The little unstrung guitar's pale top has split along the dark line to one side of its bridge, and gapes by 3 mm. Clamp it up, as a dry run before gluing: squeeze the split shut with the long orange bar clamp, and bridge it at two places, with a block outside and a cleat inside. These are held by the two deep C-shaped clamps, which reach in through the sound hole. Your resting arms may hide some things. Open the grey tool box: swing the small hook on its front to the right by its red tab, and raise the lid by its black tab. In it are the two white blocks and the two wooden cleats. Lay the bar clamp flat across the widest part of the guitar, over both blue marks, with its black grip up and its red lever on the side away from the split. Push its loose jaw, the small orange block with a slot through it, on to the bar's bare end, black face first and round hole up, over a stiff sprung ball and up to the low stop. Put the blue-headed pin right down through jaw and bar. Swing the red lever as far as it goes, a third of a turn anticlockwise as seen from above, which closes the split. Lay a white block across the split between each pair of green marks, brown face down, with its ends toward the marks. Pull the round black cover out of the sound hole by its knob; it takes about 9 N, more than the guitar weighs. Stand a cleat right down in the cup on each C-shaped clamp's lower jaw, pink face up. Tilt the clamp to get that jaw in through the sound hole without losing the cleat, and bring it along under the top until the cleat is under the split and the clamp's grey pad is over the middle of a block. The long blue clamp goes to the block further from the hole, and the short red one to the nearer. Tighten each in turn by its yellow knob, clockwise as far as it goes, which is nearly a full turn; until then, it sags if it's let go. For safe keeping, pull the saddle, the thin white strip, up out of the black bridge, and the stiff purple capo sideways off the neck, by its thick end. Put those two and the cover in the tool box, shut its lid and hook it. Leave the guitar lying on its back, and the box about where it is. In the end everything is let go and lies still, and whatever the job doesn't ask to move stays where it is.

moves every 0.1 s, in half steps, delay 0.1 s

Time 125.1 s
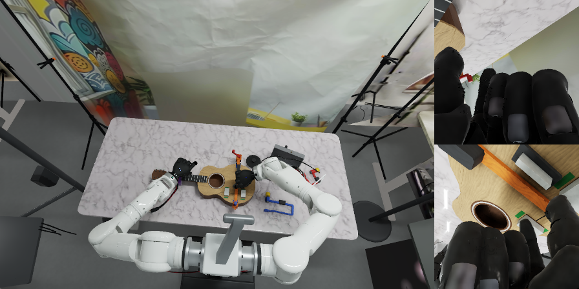C560 R534822369497597475599500489029e612744312 L465814389543588518531467589034e390761286

R517498507500498502500
R517498509e498484506
R517500509e498482506
R508500505
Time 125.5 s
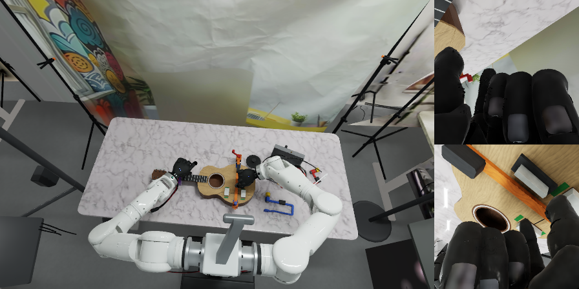C560 R538822370497597475599501489029e612742312 L465814389543588518531467589034e390761286

hold
hold
hold
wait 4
R500500500500500500487
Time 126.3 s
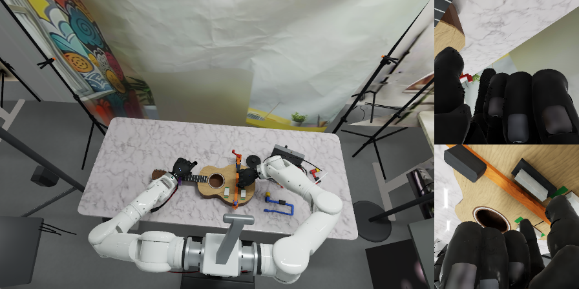C560 R539822371497597475599501489029e612741312 L465814389543588518531467589034e390761286

R500500500500500500487
hold
hold
hold
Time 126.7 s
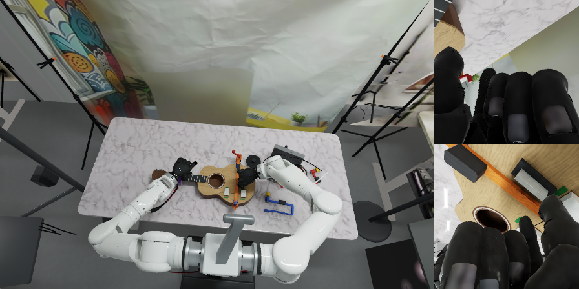C560 R539822371497597475599501489019e612742313 L465814389543588518531467589034e390761286

hold
R500516500
R500528498
R502532496
R502518498
R502516498
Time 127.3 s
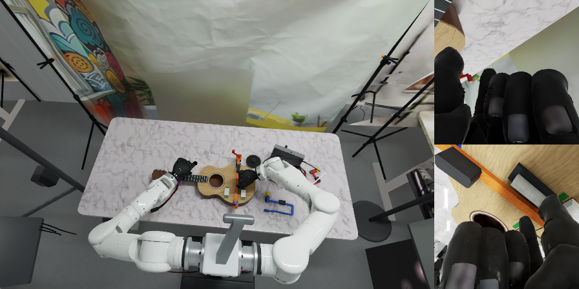C560 R538826371496597475599501489019e611743313 L465814389543588518531467589034e390761286

R502518498
R502520496
R502514498
R502514498
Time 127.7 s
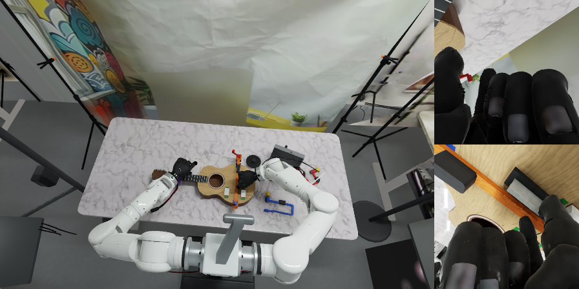C560 R538828371496597475599501489019e610744313 L465814389543588518531467589034e390761286

R500516500
R500516498
R502510498
R502506498
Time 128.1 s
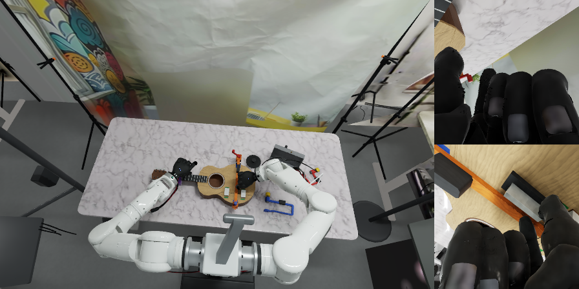C560 R538831371496597475599501489019e609745314 L465814389543588518531467589034e390761286

hold
hold
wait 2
R502500500500502500482
R500500500500502500482
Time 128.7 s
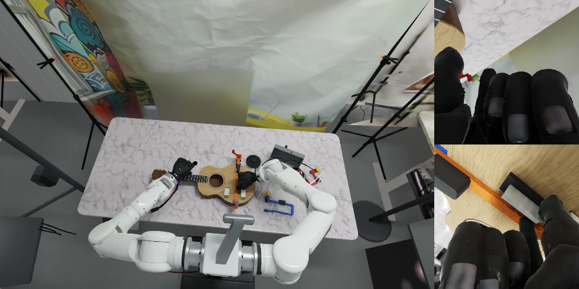C560 R538831370497597475599501489012e609746314 L465814389543588518531467589034e390761286

hold
hold
hold
hold
hold
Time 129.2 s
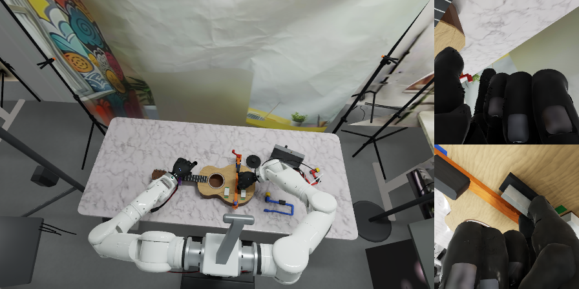C560 R538831370496597475599501489004e609746314 L465814389543588518531467589034e390761286

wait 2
R502494500
R502486500
R500480500
R500476502
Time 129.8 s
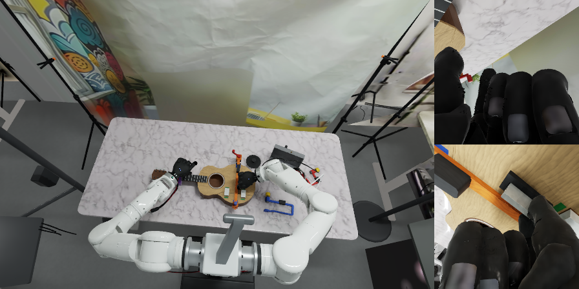C560 R539830370496597475599501488004e610745313 L465814389543588518531467589034e390761286

R498464502
R498454500
R502452504
R509454507500504500500
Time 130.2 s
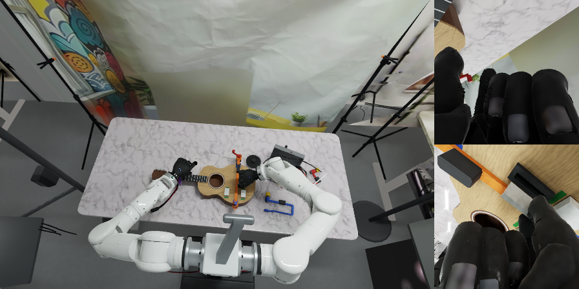C560 R539823370497597474599500488004e612742312 L465814389543588518531467589034e390761286

R530476522500516500500
R550498535500522500500
R540508523500516500500
R540512525500518500500
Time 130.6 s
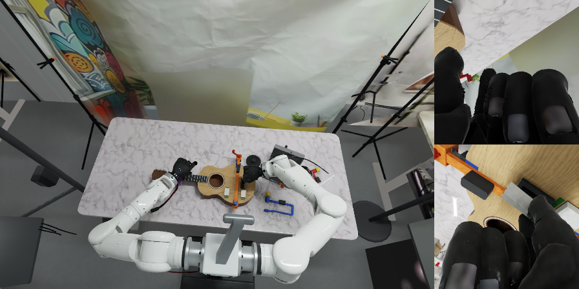C560 R545819374494597474598500479004e615740310 L465814389543588518531467589034e390761286

R546516533500522502500
R559522538500526500500
R559522536500526500500
R559522536500526500500
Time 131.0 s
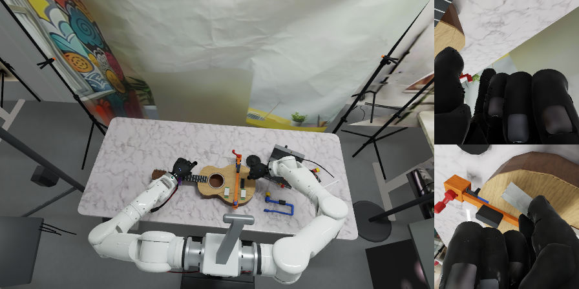C560 R555823381489596476593501463004e616742308 L465814389543588518531467589034e390761286

R559522536500526498500
R557520538502524498500
R557520538502526500500
R557522536500526500500
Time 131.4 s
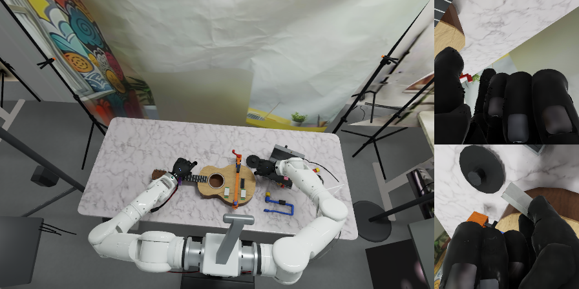C560 R567827388486597478584500446004e616744307 L465814389543588518531467589034e390761286

R557522536500524500500
R557520538500526500500
R557520536500526500500
R557522536500524500500
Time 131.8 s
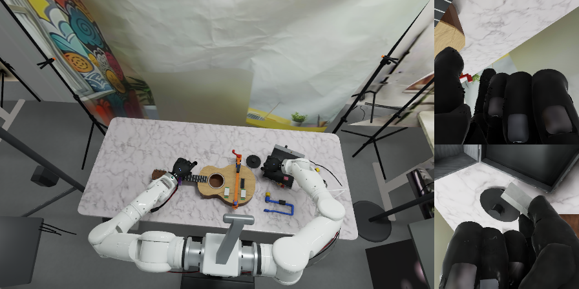C560 R578832396482597481573500432004e615746307 L465814389543588518531467589034e390761286

R559524538500526500500
R554520534502524500500
R540530525502516498500
R525534516500510500500
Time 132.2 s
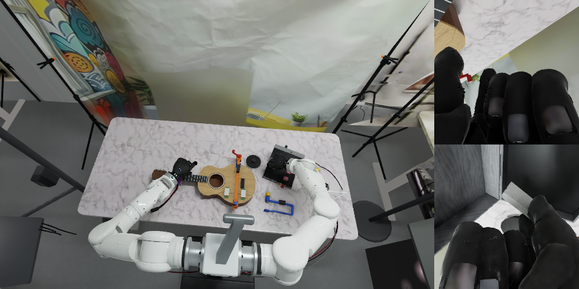C560 R588836402479597484562501421004e612750309 L465814389543588518531467589034e390761286

R515530509500508500500
R512526505
R504524502
R500520502
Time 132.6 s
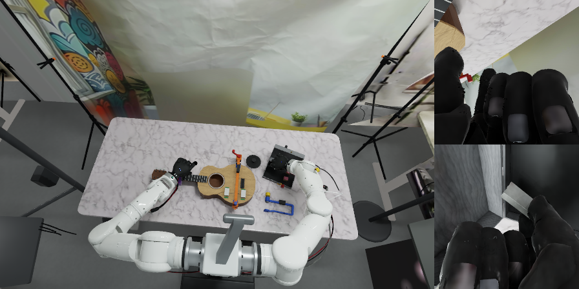C560 R592842404479597486557500418004e607754312 L465814389543588518531467589034e390761286

R504518500
R502512500
R500512500
R498512502
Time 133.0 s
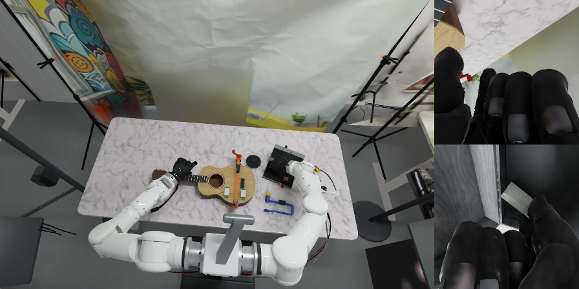C560 R592845404479597486557500418004e604756313 L465814389543588518531467589034e390761286

R500514500
R502510500
R502506500
hold
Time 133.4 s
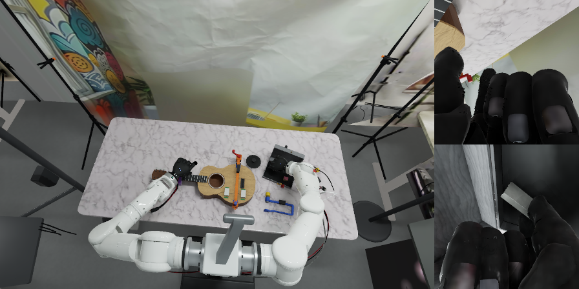C560 R592848404479597486557500418004e601758314 L465814389543588518531467589034e390761286

hold
hold
R498500500500498500518
R498500500500498500518
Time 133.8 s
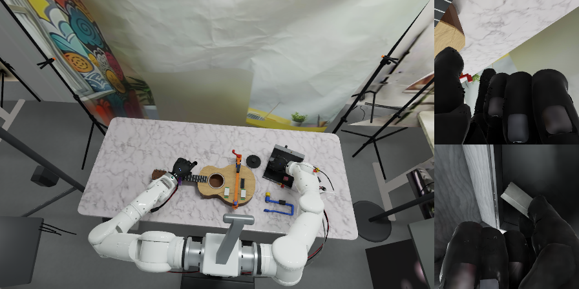C560 R592848404479597486557500418004e601758315 L465814389543588518531467589034e390761286

R500498500500500500510
hold
hold
hold
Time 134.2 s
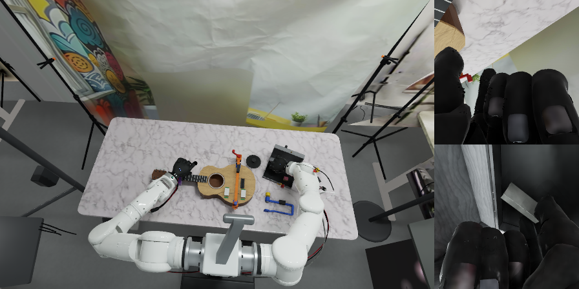C560 R592848404479597485557500418015e602757314 L465814389543588518531467589034e390761286

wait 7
R500478500500500500505
R500454500500500500505
R496436494
R487436483
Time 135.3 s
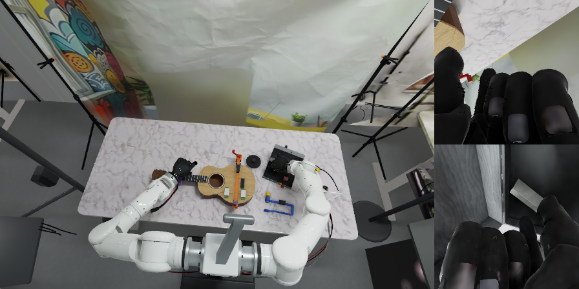C560 R593842404479597486556500417019e608753311 L465814389543588518531467589034e390761286

R483432457
R480426435
R477422423
R470420420
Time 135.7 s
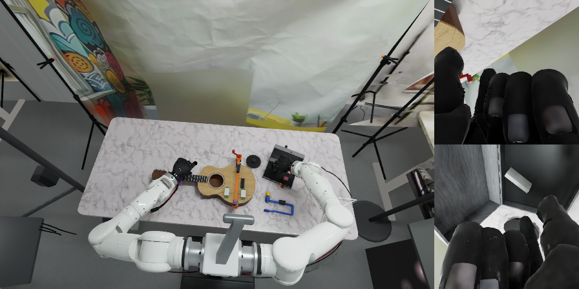C560 R593828394479597485556499417019e621744299 L465814389543588518531467589034e390761286

R479454453
R483486487
R492500499
hold
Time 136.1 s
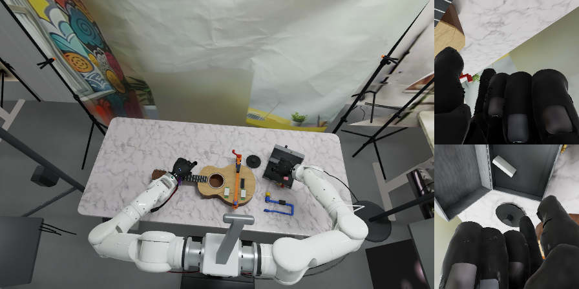C560 R590820386479597486557500418019e627739289 L465814389543588518531467589034e390761286

hold
R498502500e500502500
R490506497e498506500
R476512494500498504500e498512498
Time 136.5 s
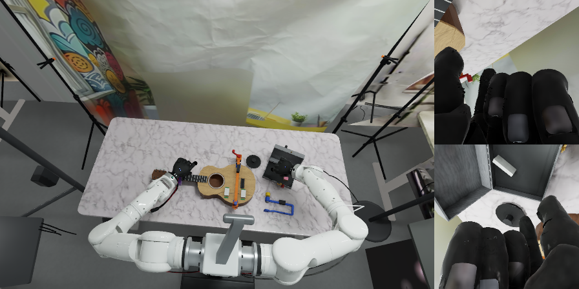C560 R589820386479597486557500418019e627739289 L465814389543588518531467589034e390761286

R459516489e496518498
R449518485500498504500e496524494
R439520482498498506500e495530492
R432522479499500508500e493534488
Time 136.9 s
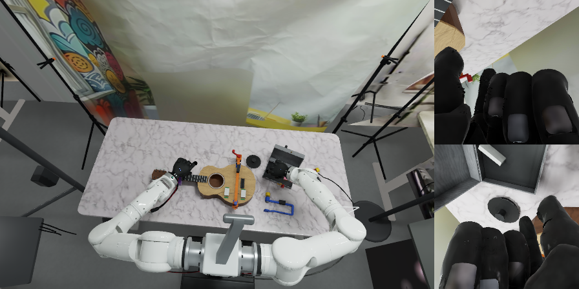C560 R583822384477596486558502418019e627742289 L465814389543588518531467589034e390761286

R430520477501502510500e493538484
R428516471501504510500e493540478
R430512469501506510500e492542472
R434508466501508510500e492544466
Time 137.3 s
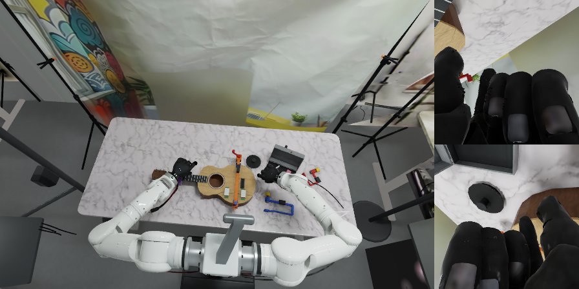C560 R568827379470594486555505417019e625751285 L465814389543588518531467589035e390761286

R442504466501510510500e491544461
R452500465501514510500e491542455
R461496465499516510500e490538449
R475492462499520510500e490534443
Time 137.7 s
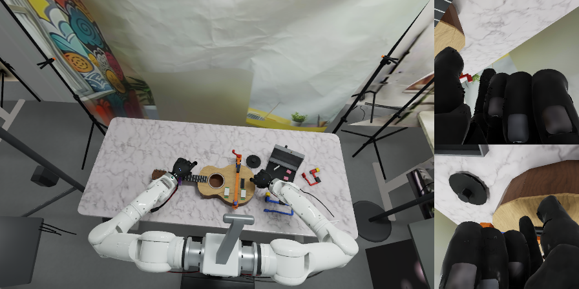C560 R557828372463592489547509412019e623759276 L465814389543588518531467589035e390761286

R489490463499524508500e490530437
R503488462496524506500e489524433
R515486461496526504500e489516431
R529486460496528500500e489508429
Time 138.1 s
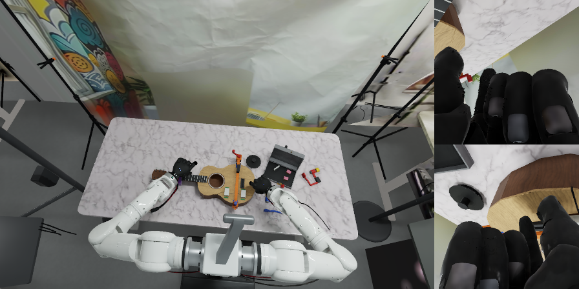C560 R557826364457590495530509405019e621765263 L465814389543588518531467589035e390761286

R539486457496528498500e489502429
R545484457494528496500e489496429
R551486454494528496500e489490433
R553484454496526494500e491484434
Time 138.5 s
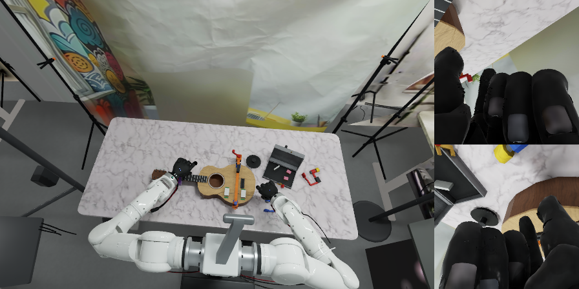C560 R565824356458591500510504401019e619765249 L465814389543588518531467589035e390761286

R555486454493524492500e492480440
R551484456493522492500e492478446
R549486459493520492500e493476452
R543486461495516492500e493476458
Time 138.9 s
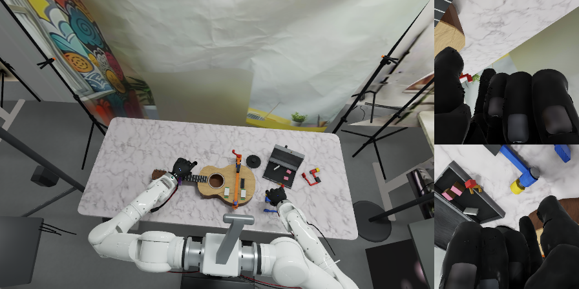C560 R577821347463593502492499400019e617761238 L465814389543588518531467589035e390761286

R536486467495514492500e494478466
R528488474495510492500e496482474
R521492481498508494500e497486482
R513496487e497490488
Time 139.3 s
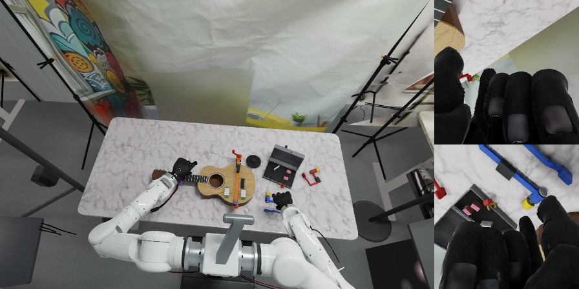C560 R583819340468595502483497401019e616757231 L465814389543588518531467589035e390761286

R506498494e498496494
hold
hold
hold
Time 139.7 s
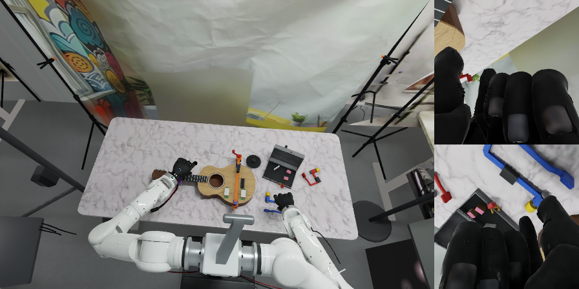C560 R585819339469595503482497402019e616757230 L465814389543588518531467589035e390761286

hold
R498530500
R498560500
R502572498
R504546498
R502538498
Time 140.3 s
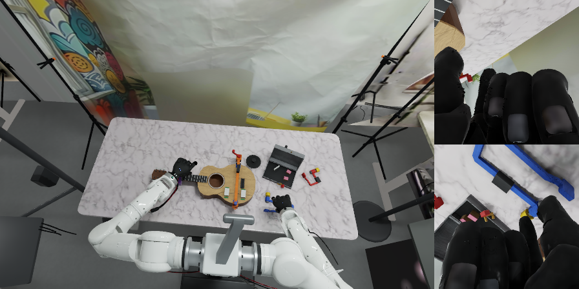C560 R584829339469595502482497402019e616759231 L465814389543588518531467589035e390761286

R502536502
R502536500
R504530500
R502524500
